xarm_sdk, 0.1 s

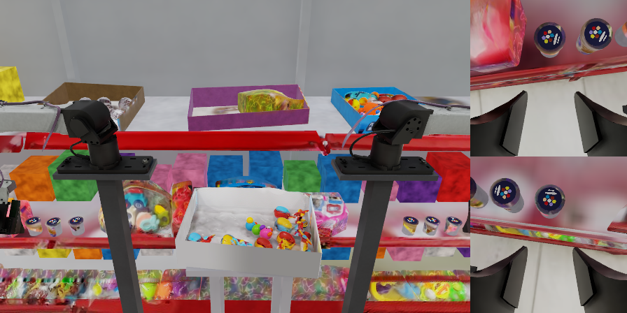R 194 -726 84, 82 11 -57, 13 -99 0, 60. L 179 720 85, 79 -10 -61, -13 -99 0, 60. Camera -697 13 763, 90 1 -44, 1 -100 0
right.set_servo_cartesian([193.7, -726.1, 84.0, -179.5, -55.5, 7.1])
right.set_gripper_position(584)
left.set_servo_cartesian([178.7, 720.3, 84.8, -179.6, -52.5, -7.8])
left.set_gripper_position(589)

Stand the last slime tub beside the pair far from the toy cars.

finish()
